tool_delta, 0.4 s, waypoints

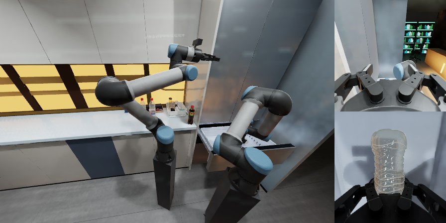R 803 840 810, 0 100 0, 12 1 -99, 57. L 305 15 713, 98 16 9, 9 1 -100, 85. Camera 666, 0 49 87, 100 0 0

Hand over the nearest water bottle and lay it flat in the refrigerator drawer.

R499501506500500500460 L500500500499500500499
